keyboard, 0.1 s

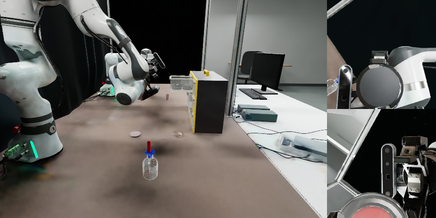R -75 130 1075, 27 -22 94, -78 52 35, 61. L -80 135 1154, 9 0 -100, -57 -82 -5, 80. Camera 462, 0 32 95, 100 -1 0

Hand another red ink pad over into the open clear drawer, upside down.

R> a1 w10 x40 L> r3 s9 x1
